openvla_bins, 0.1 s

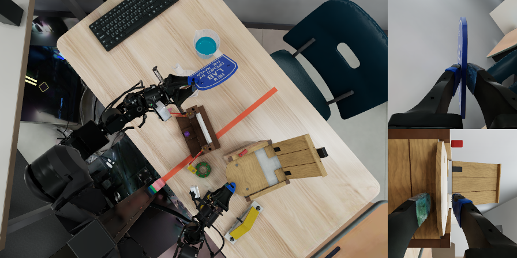R 122 174 924, 63 -78 6, 1 -7 -100, 23. L 10 -123 767, 90 -27 -35, 44 68 59, 5. Camera 1074, 0 -6 -100

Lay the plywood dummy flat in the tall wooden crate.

121 137 128 127 127 127 56 128 128 128 128 128 128 0
